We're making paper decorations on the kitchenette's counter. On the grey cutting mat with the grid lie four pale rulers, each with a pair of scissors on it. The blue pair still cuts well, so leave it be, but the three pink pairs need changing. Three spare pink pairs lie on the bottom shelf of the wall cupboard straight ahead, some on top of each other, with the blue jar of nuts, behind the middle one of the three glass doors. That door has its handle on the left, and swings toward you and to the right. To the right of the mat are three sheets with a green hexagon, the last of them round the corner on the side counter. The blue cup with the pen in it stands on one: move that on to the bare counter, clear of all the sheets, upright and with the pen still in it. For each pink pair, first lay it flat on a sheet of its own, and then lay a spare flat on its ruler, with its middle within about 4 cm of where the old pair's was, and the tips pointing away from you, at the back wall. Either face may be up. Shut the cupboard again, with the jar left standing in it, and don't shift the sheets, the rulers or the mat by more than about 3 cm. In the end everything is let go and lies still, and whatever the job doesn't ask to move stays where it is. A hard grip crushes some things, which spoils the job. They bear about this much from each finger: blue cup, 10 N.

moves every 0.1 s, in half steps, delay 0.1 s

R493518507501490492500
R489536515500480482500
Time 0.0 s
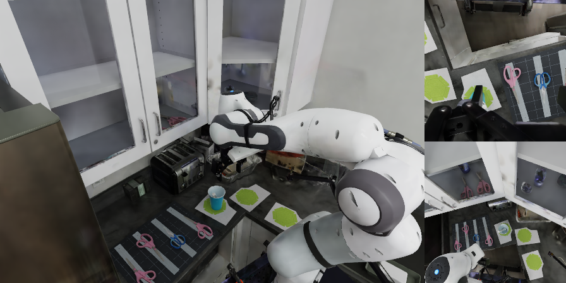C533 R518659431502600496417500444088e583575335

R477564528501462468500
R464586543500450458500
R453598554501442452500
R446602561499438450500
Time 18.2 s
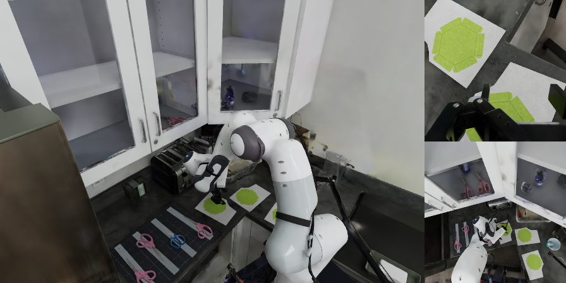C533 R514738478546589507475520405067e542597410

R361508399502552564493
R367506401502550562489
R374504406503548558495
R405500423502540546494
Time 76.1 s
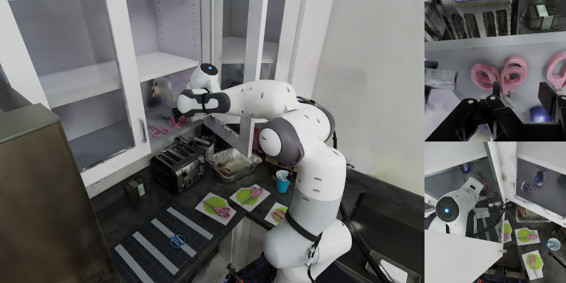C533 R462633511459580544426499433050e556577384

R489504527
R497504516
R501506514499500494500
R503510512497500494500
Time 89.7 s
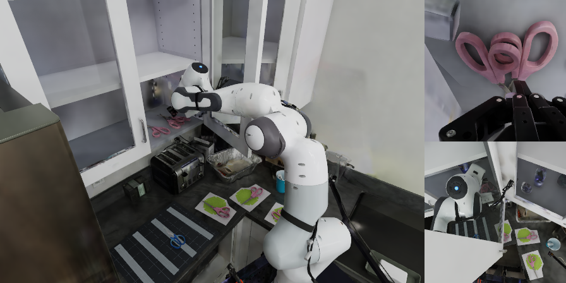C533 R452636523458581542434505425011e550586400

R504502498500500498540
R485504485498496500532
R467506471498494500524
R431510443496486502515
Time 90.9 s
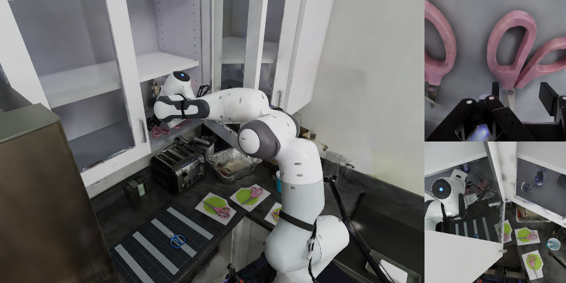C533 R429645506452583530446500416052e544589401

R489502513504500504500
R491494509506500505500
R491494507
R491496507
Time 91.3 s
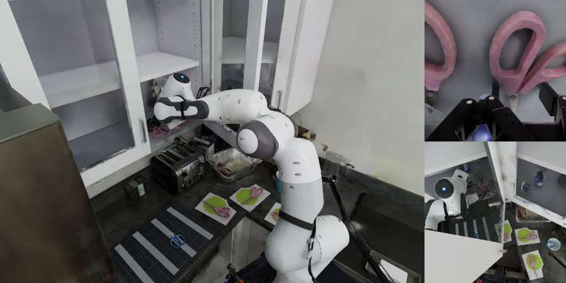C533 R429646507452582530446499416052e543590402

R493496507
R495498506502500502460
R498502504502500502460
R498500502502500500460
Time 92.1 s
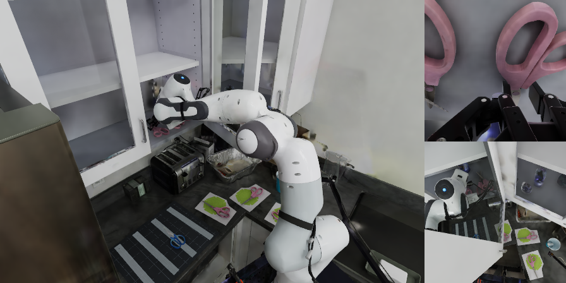C533 R428645508450581532446500416029e543590402

R517472488500500500471
R536458477
R554446465
R560452459
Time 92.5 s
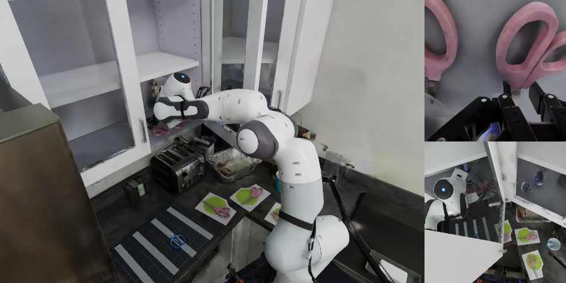C533 R429641507449580533446500416029e544589401

R560466455
R550484461496500496490
R537498465494500495490
R529504473494500495490
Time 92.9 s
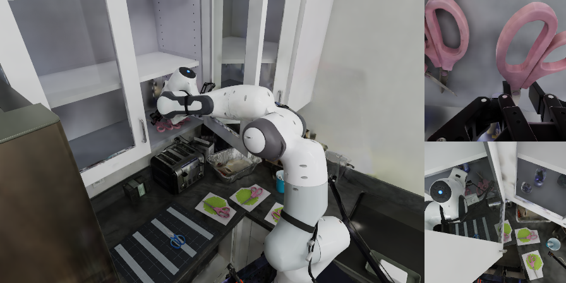C533 R433637505449579533446501416029e547585397

R522504476494500495490
R522502478
R522500480
R520498482
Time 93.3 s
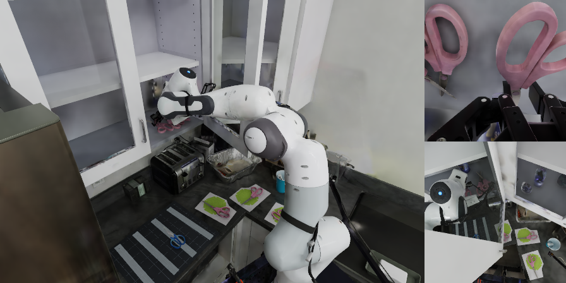C533 R434638504450580532446500416029e548584396

R515496485
R509498491
R502500496
hold
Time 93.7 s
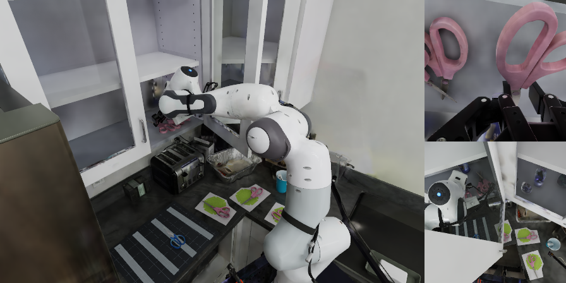C533 R437637502451581531446500416029e549583394

R498502504
R498502504
R495500506
R496500504
R496500504
R496500504
R496500504
R496500504
R515500487
R537500469
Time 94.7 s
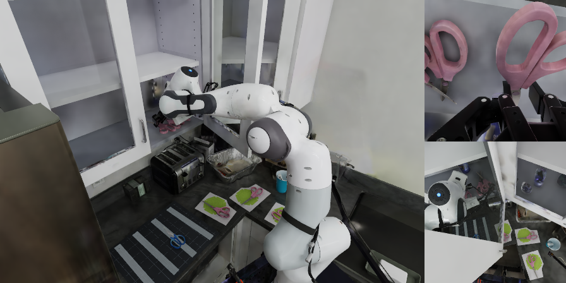C533 R437637501451581531446500416029e550582392

R578498435
R615494404
R644492379506504499490
R662494363506506497490
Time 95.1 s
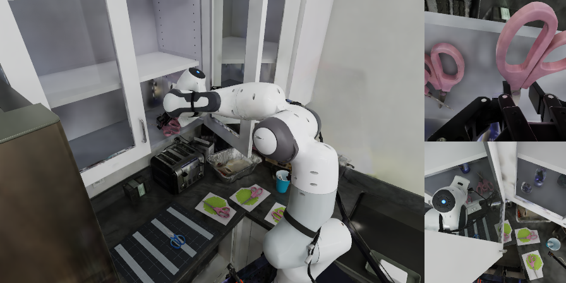C533 R446637493448581527449496414029e554577382

R670500357509508495490
R676506358509508495490
R666538363505510492490
R653566368499510492490
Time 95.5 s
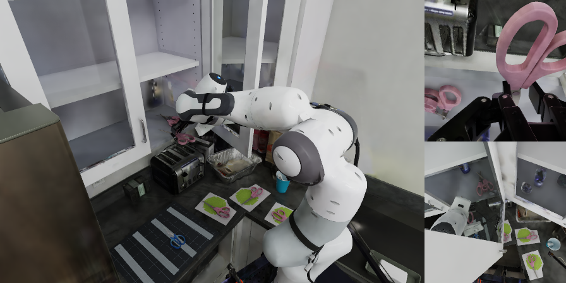C533 R466638474449581529447497415029e561572358

R607612390493512489490
R567644412489512489490
R523664444487512491490
R495674469487514491490
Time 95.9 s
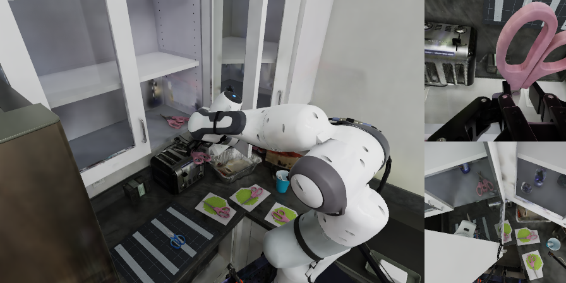C533 R479657459456586526444496417029e564572346

R472676481485516491490
R457678486485516493490
R442672478485514493490
R434670472487514493490
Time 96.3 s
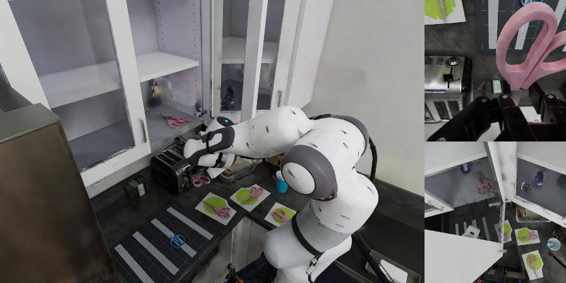C533 R476683454462590520439492421029e559572357

R422660458489512493490
R411652445490510495490
R396638428492510497490
R387628415494508499490
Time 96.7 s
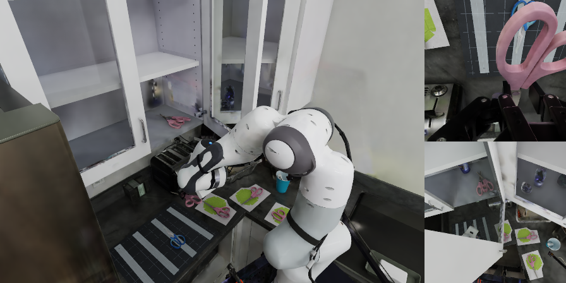C533 R467707446468593516435490425029e551576375

R380612404496508502490
R375598400498506504490
R371588397500506504490
R371582397
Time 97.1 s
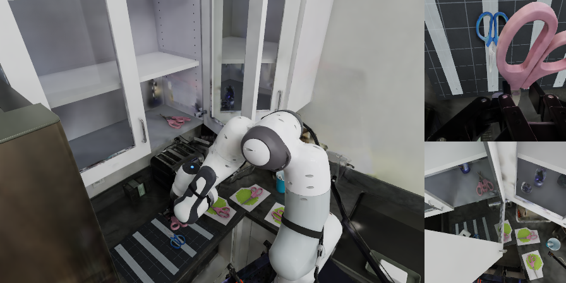C533 R451723428469594513433488426029e537582382

R371582397502504502490
R371582399
R370586403
R372588408502504502490
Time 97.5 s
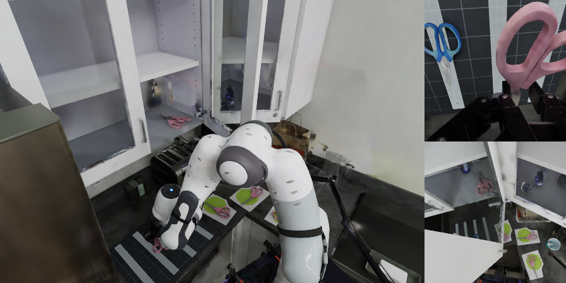C533 R435735410470595512433488427029e521591376

R392600428
R412610450504504502490
R440608480506504505490
R460604500506504505490
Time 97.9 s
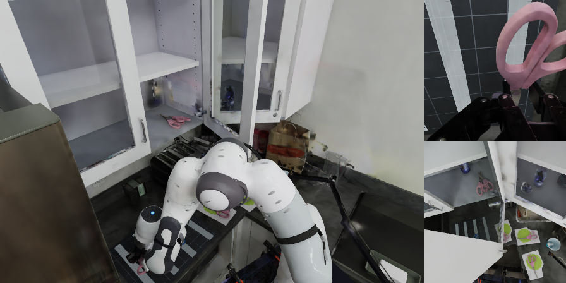C533 R423749398471595511433488427029e507602371

R475588508506504505490
R481572506504504504490
R484550502503504506490
R486538499504504504490
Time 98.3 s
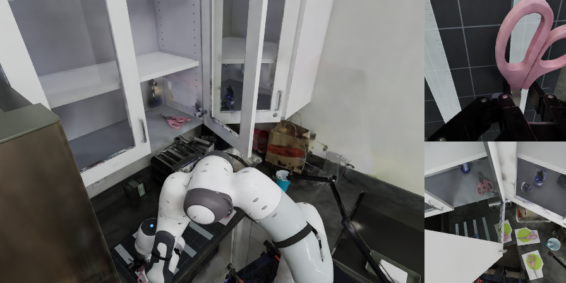C533 R423761398471595512433489427029e501611370

R486522499504502504490
R484512498
R484504498
R484502498
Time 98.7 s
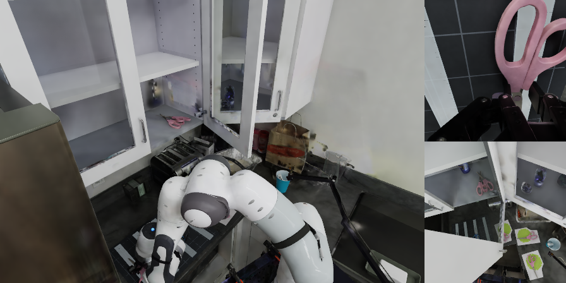C533 R423764398471595512433489427028e499614370

R486502499
R486502499
R488502499
R492502499
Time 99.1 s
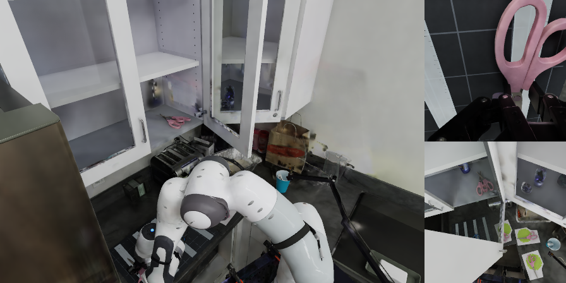C533 R422764398470594513432488427028e499615370

R496502502500502502524
R500502502500502500524
R500502502500500500524
R502502502500500500517
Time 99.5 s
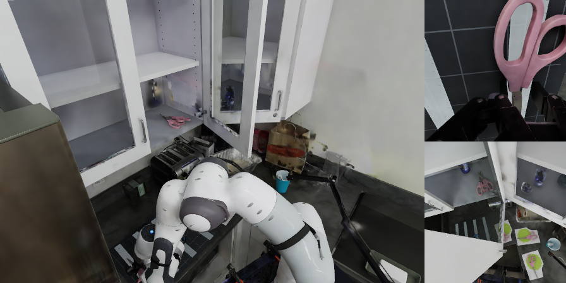C533 R421764398469594514432488428044e498615369

R502500500500500500508
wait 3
R506472499
R510446497
R524398506
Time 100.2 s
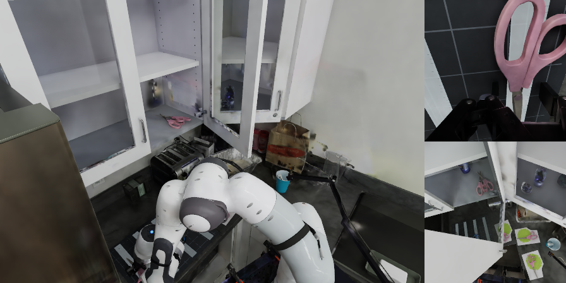C533 R420763398468594514432488428052e499613369

R539354516
R565332540500500496500
R587324558501500492500
R601330576501498492500
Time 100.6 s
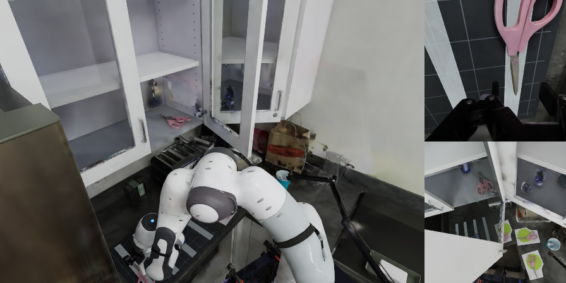C533 R421745405466592517430487429052e507602369

R609340585503498490500
R610346587503496490500
R607352584503496492500
R601352580503494492500
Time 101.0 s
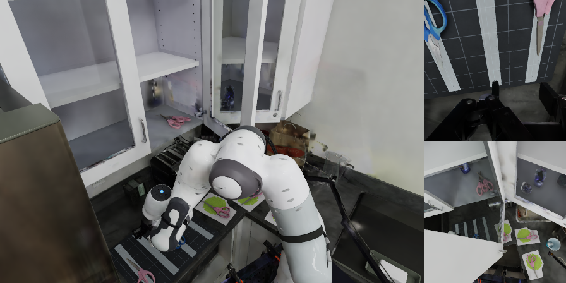C533 R431723421467592520428489431052e523588372

R597354581503494492500
R593354581503494492495
R589354583505494492495
R587354582505494494493
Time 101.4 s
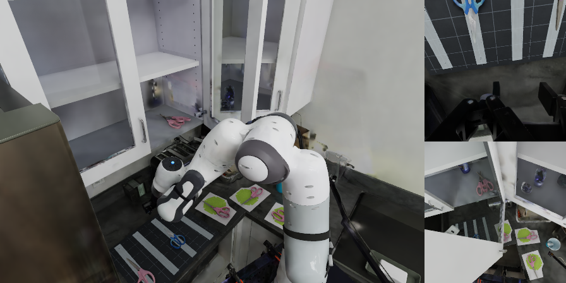C533 R441702437467592523427491432047e540578372

R582356584505496494500
R578356588507496493492
R570356591507496493500
R565356595507496493492
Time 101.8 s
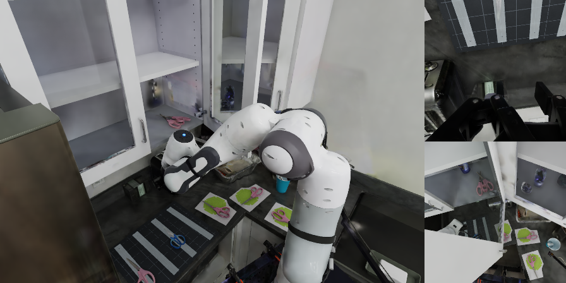C533 R450681451467591526426493433039e553574370

R563358596507496493500
R563360598507496493492
R561360600507496493500
R555364604507496493493
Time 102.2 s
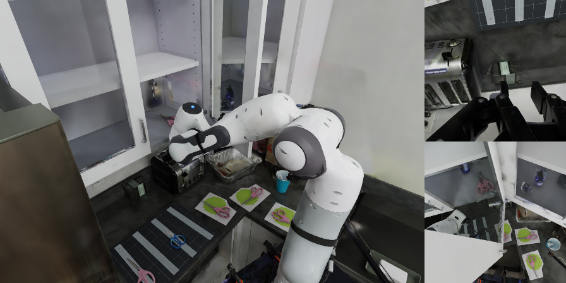C533 R457660467467590530426495433030e560573369

R550368609507496493500
R529386623505498492494
R507406639503498494500
R478444647501496494500
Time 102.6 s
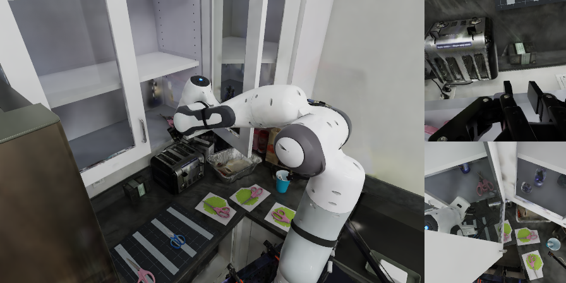C533 R463640485467588534425498434023e558573372

R456476651501496492500
R452502626499496492500
R455514598499494492500
R472512562499494492500
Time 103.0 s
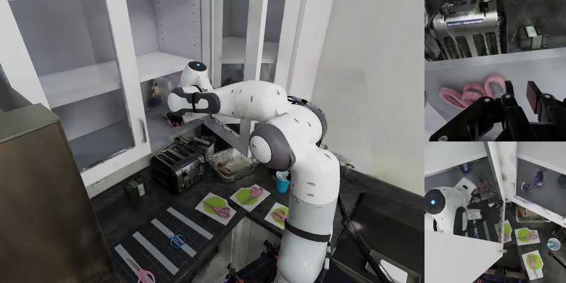C533 R457637503468588535424499435023e548578380

R487502533497494494500
R501492514496494496500
R508488505496494496500
R512488501496496496500
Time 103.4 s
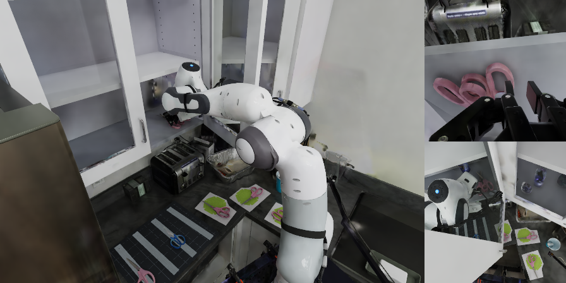C533 R454638507469588536425500434023e542581385

R512492499496496496500
R510496501
R506500501
hold
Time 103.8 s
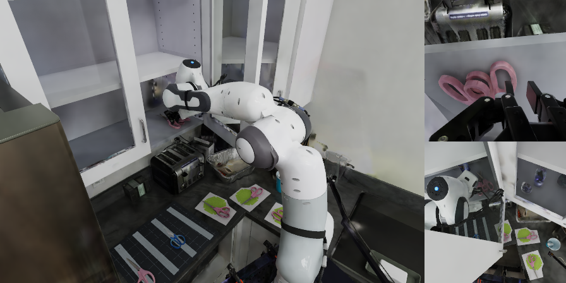C533 R456637507470589534425501433023e543581385

R496504498
R496502498
hold
hold
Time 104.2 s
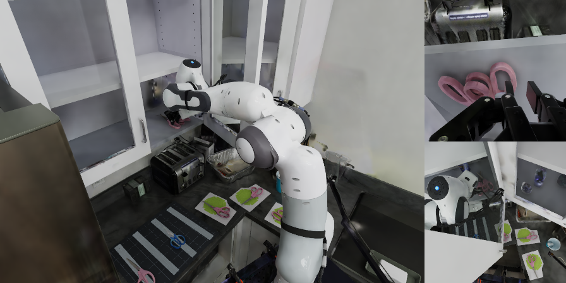C533 R456638507470589534426501433023e542581386

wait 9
R484508517
R471516533
R464532543500502500500
R463546547
